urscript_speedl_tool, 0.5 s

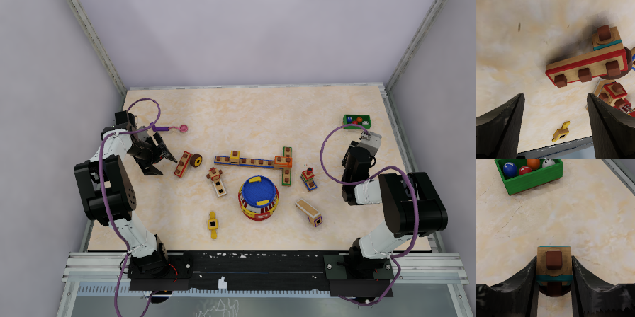R 393 897 527, 44 30 85, 89 -1 -46, 31. L -288 893 492, 32 91 25, 78 -40 48, 67. Camera 959, -3 87 50, 100 4 0

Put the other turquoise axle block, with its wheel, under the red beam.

speedl(in_tool([-0.067, 0.011, 0.001, -0.05, -0.11, -0.01]), a=5) # right
rq_move(208) # right
speedl(in_tool([0.007, -0.014, 0.025, -0.01, 0.01, -0.53]), a=5) # left
rq_move(77) # left
